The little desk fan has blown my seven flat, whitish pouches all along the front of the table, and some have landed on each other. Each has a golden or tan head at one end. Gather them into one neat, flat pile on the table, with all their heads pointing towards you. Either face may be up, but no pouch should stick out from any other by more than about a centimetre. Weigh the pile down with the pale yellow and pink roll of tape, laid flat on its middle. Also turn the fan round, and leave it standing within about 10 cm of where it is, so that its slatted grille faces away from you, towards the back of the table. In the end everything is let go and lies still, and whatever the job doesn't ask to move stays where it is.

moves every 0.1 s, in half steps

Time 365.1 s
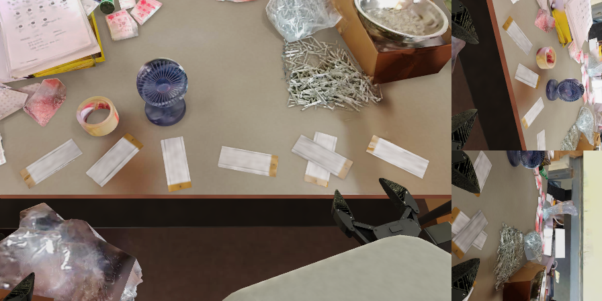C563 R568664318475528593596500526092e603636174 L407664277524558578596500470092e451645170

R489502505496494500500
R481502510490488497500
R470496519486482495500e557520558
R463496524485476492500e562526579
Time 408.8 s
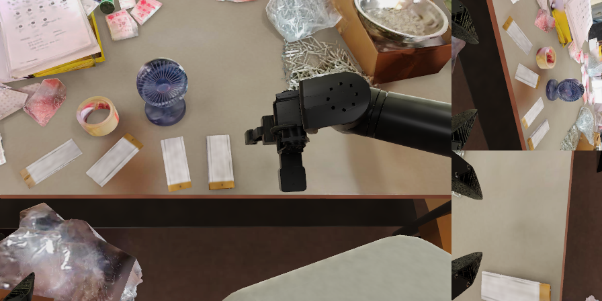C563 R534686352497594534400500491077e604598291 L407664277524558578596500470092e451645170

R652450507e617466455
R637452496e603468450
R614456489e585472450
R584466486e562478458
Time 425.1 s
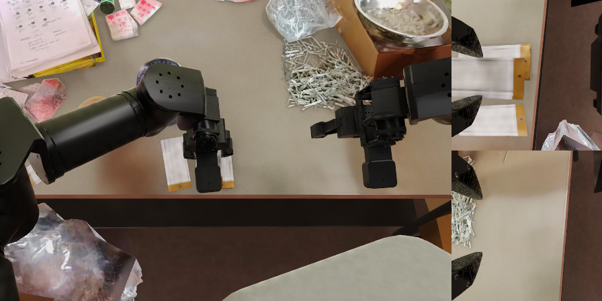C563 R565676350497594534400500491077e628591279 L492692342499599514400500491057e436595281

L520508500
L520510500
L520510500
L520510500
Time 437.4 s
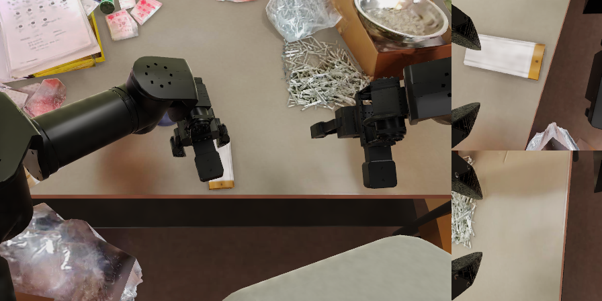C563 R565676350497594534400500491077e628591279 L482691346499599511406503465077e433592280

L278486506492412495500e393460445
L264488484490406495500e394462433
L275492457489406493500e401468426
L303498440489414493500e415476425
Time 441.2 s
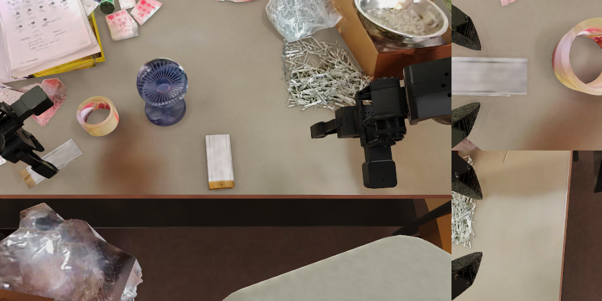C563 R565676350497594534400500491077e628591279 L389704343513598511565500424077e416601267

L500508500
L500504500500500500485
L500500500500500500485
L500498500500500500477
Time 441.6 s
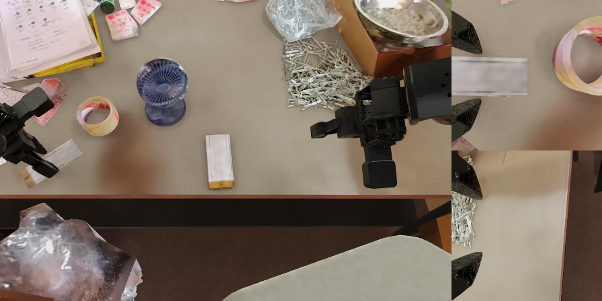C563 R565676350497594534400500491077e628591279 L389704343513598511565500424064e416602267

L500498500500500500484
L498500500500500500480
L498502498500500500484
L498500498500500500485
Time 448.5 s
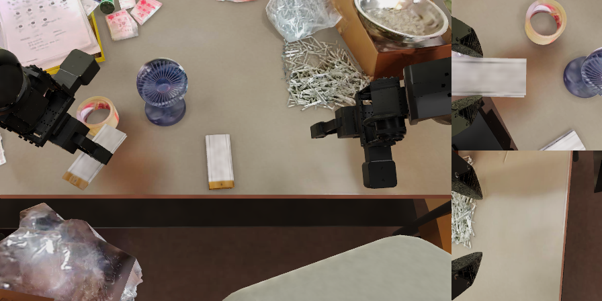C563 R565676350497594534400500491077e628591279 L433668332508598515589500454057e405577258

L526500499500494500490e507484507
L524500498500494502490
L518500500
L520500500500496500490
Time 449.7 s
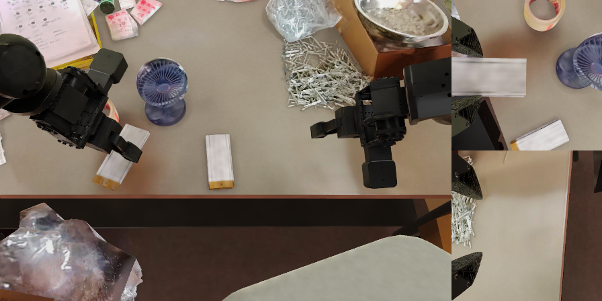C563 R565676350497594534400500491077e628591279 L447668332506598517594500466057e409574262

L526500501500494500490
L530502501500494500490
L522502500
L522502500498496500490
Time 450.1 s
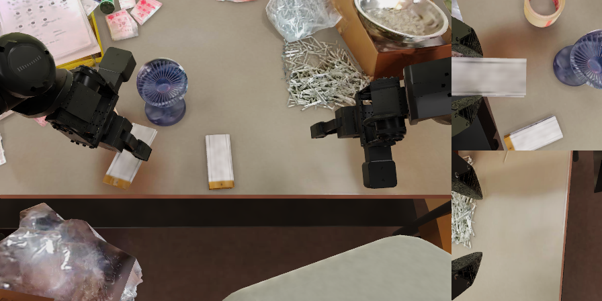C563 R565676350497594534400500491077e628591279 L451668332506598517595500470057e410574264

L526502501498494500490
L530502503500494502490
L520502500
L522504500500498500490
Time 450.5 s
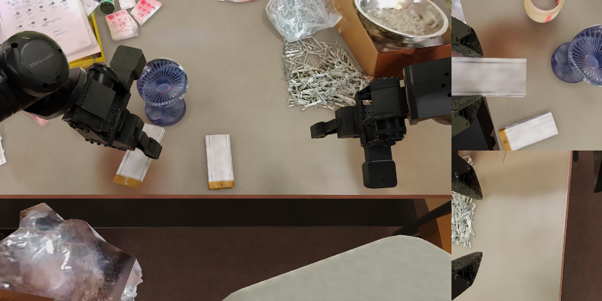C563 R565676350497594534400500491077e628591279 L456668333504598517597500474057e413574266

L526504503500494500490
L532504501498494500490
L522504500
L520504502500496502490
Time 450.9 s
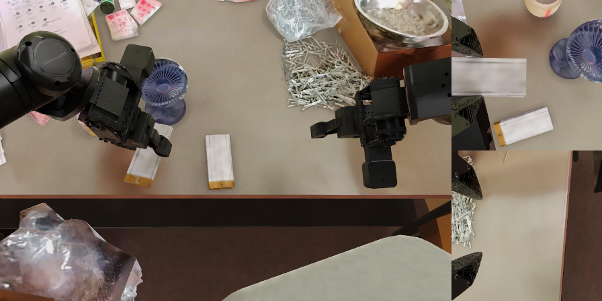C563 R565676350497594534400500491077e628591279 L461668334504598517598500478057e415574268

L524504502500494502490
L532506501498494500490
L520504500
L518506502500496500490
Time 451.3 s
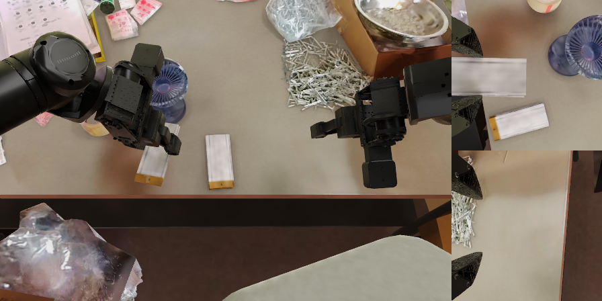C563 R565676350497594534400500491077e628591279 L465668335503598517599500483057e417574270

L523506506500494500490
L532508503500496500490
L522506502
L520508500498496500490
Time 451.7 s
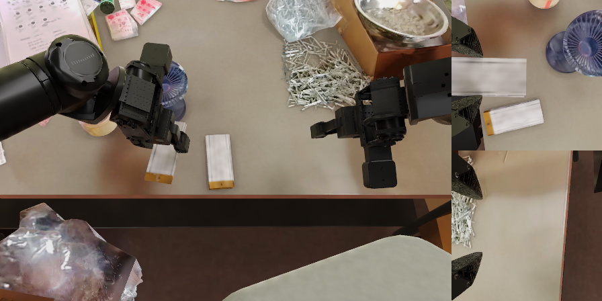C563 R565676350497594534400500491077e628591279 L470669336503598518599500486057e419575271

L526508505498494500490
L529510507500494502490
L520508502
L520510500498498500490
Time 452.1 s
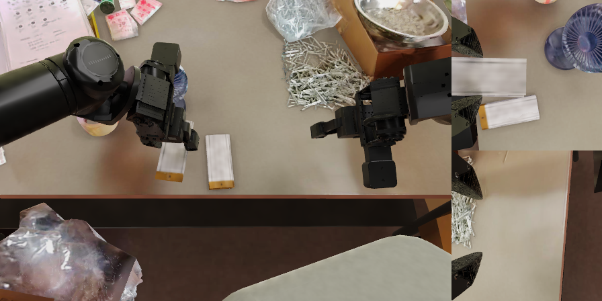C563 R565676350497594534400500491077e628591279 L474671337502598518600500490057e422575274

L524514504498494500490
L527516507500494500490
L518512502
L518512502500498500490
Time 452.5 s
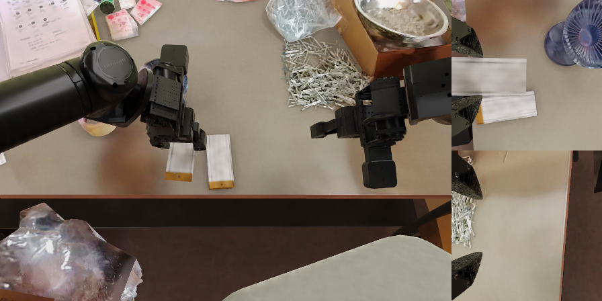C563 R565676350497594534400500491077e628591279 L478673339501598518600500494057e425577276

L521514506500494500490
L528516505498494500490
L520512502
L518512504500498500490
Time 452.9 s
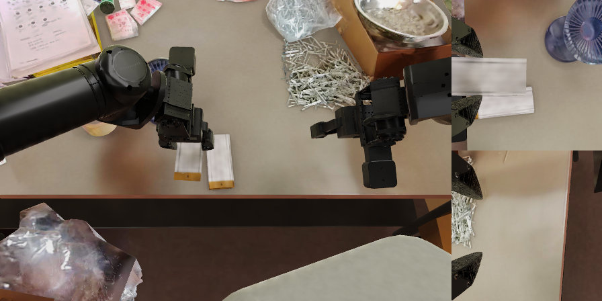C563 R565676350497594534400500491077e628591279 L482676340501598518600500498057e428579278

L520516506500496500490
L524520504500496500490
L518514502
L518514502498498500490
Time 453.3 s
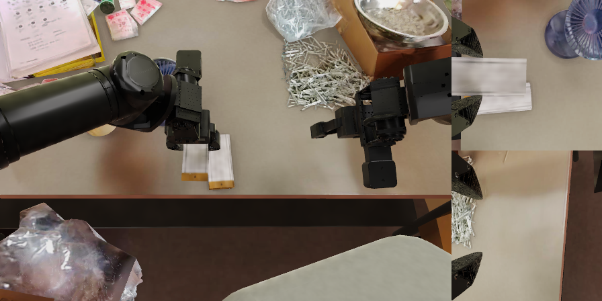C563 R565676350497594534400500491077e628591279 L485679341500598518600500500057e430581279

L520518506500496500490
L521522506500496500490
L516516502
L514514501500496500490
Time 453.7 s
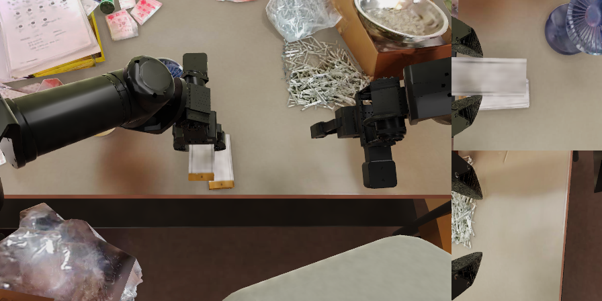C563 R565676350497594534400500491077e628591279 L488682343499598518600500503057e434583281

L514516503e510524505
L516518502e512526505
L516516500498498500490
L514512499
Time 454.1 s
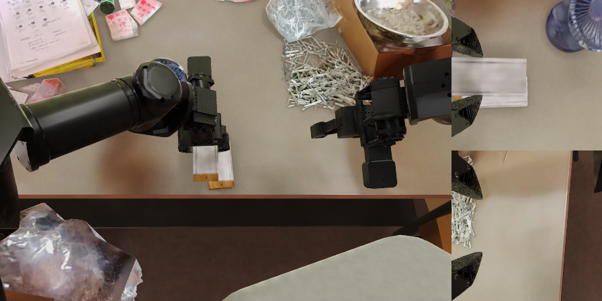C563 R565676350497594534400500491077e628591279 L490685343499598518600501505057e435586282

L512512501
L512512501500498500490
L510512501
L510510499
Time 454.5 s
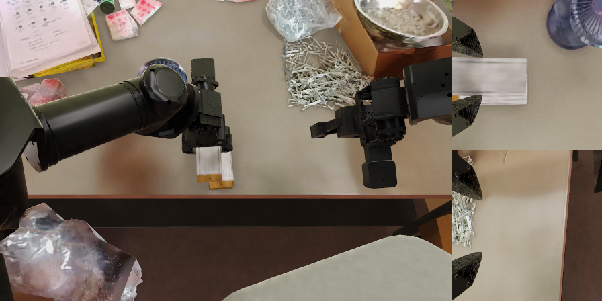C563 R565676350497594534400500491077e628591279 L492688344498598518600501506057e437588282

L508510501500498500490
L508510501
L506508499
L506508499
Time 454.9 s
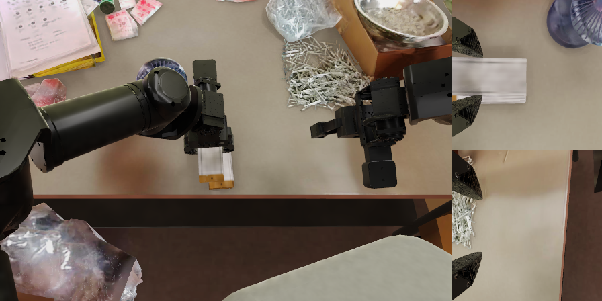C563 R565676350497594534400500491077e628591279 L493689344498598518600501507057e438589283

L506506499e502516500
L506508499e502518498
L508506499498498498490
L506506501
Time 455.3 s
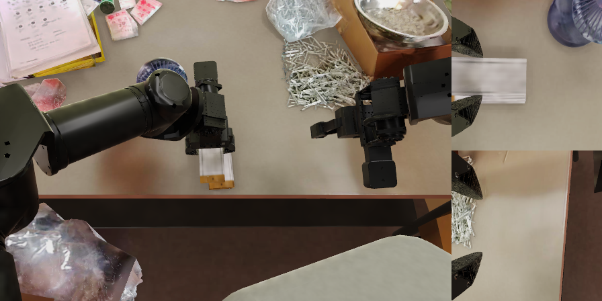C563 R565676350497594534400500491077e628591279 L493690345498598518600501508057e439591283

L508506499
L508508499
L508508501
L508506499
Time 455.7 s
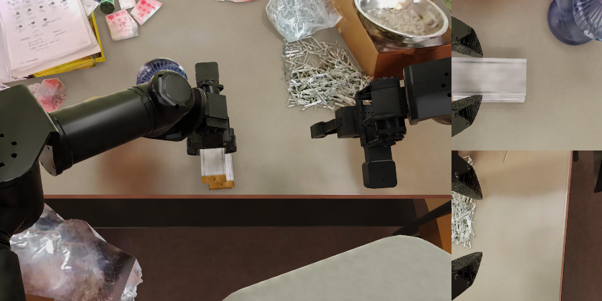C563 R565676350497594534400500491077e628591279 L494691345498598518600500508057e440592283

L506506499500498500490
L504504498
L504502496
L504502496
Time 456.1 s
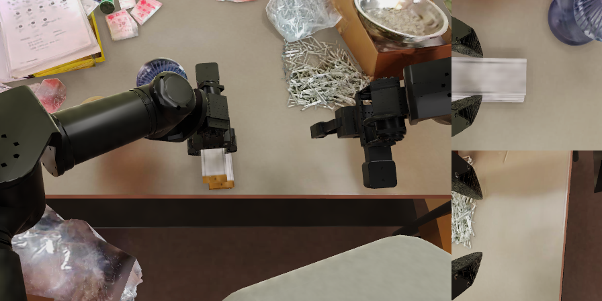C563 R565676350497594534400500491077e628591279 L494692345498598518600500509057e440592283

L504502496
L504502496
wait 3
L508504499
L514510499
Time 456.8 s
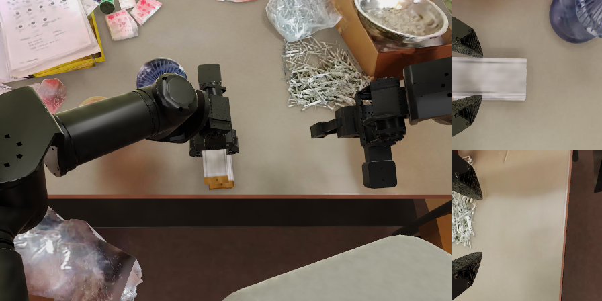C563 R565676350497594534400500491077e628591279 L495693344498598518600500509057e441593283

L514514499
L512516501
L508518503
L506520501
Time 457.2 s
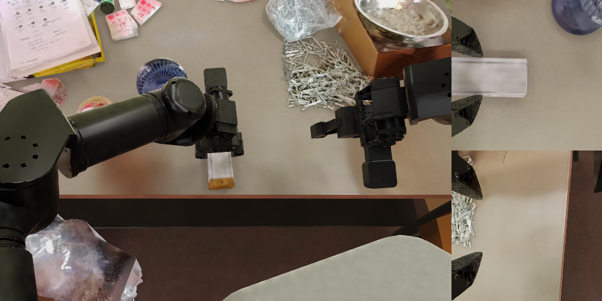C563 R565676350497594534400500491077e628591279 L498696345498598518600500509057e443595284

L500518500
L498516500
L496514502500500500504
L498512502
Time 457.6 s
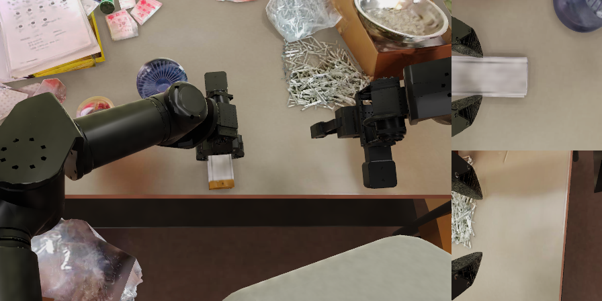C563 R565676350497594534400500491077e628591279 L498698345498598518600500509057e444596284

L498506500500500500514
L498504500500500500509
L498502500500500500518
L496500500500500500513
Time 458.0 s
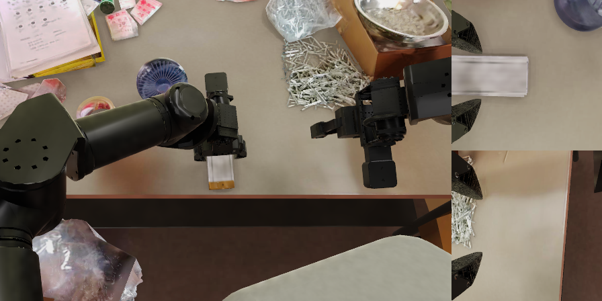C563 R565676350497594534400500491077e628591279 L499699344499598517600500509071e444596284

L496490502500500500509
L496480502
L496474502
L498474502e490498497
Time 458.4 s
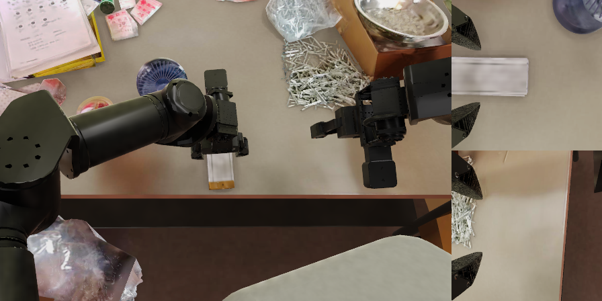C563 R565676350497594534400500491077e628591279 L498695344498598517600500509077e443595284

L498474502e490498497
L502474502
L500484502
L498492504
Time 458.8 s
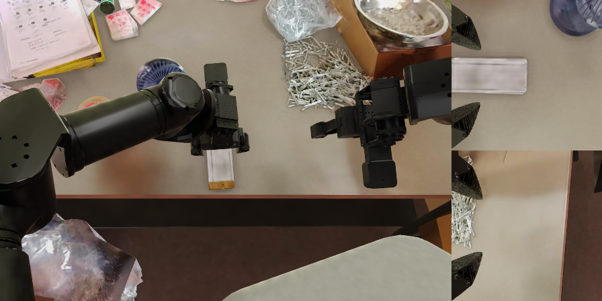C563 R565676350497594534400500491077e628591279 L499692345499598518600500509077e442594284

hold
hold
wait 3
L443494526506498503500e477486494
L318480574516492504500e424458474
